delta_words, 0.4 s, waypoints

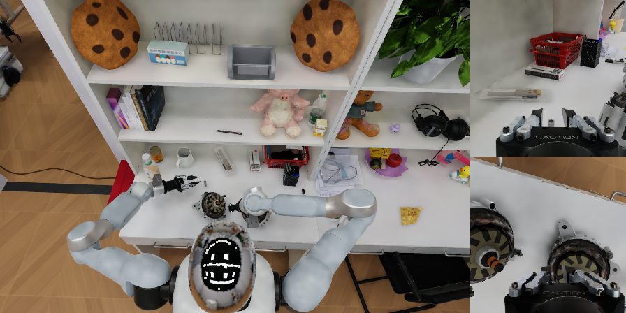R -6 1227 546, -33 89 32, -93 -25 -26, 19. L -183 1267 726, 83 35 43, 45 0 -89, 30. Camera 1368, 1 82 57, 100 -1 0

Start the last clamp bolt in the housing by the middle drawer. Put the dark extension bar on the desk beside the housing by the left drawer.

R right 148 up 18 away 51 tipnear 8 ccw 15 tipright 17 open 1 L right 31 up 166 near 8 tipnear 1 cw 4 tipleft 4 open 1
